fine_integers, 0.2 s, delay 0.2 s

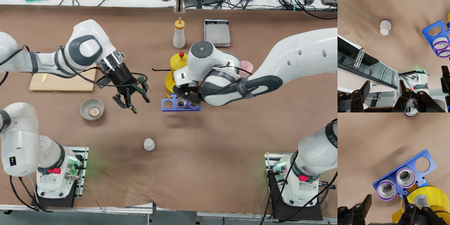R 276 -72 173, 6 -1 -100, 52 86 3, 62. L 161 136 296, -53 -52 -67, 76 -64 -10, 60. Camera -285 17 1158, 44 2 -90, 3 -100 -1
27593,-7176,17272,8251,29671,173,6193,16054,13649,29578,23798,11810,-11242,5963

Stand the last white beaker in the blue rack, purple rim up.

27344,-7784,17461,8109,29808,14,6218,14272,13975,23916,25393,13348,-7974,5963
